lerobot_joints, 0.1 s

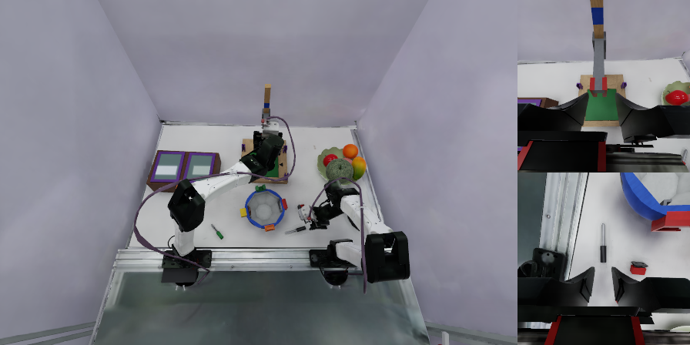R joints 5 68 35 -64 -40 -102, 133 -211 66, -16 62 -77, 97 25 0, 38. L joints -50 110 92 -4 -44 -15, 437 -27 249, 96 -5 -28, -6 -100 0, 58. Camera -132 25 973, 50 -2 -87, -1 -100 2
{"right_j1.pos": 5.3, "right_j2.pos": 68.3, "right_j3.pos": 35.5, "right_j4.pos": -63.8, "right_j5.pos": -39.8, "right_j6.pos": -101.6, "right_grip.pos": 42, "left_j1.pos": -49.9, "left_j2.pos": 109.8, "left_j3.pos": 92.1, "left_j4.pos": -3.8, "left_j5.pos": -44.2, "left_j6.pos": -15.0, "left_grip.pos": 63}

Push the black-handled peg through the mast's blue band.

{"right_j1.pos": 5.3, "right_j2.pos": 68.3, "right_j3.pos": 35.5, "right_j4.pos": -63.8, "right_j5.pos": -39.8, "right_j6.pos": -101.6, "right_grip.pos": 42, "left_j1.pos": -48.3, "left_j2.pos": 112.8, "left_j3.pos": 94.6, "left_j4.pos": -2.6, "left_j5.pos": -43.8, "left_j6.pos": -13.6, "left_grip.pos": 63}
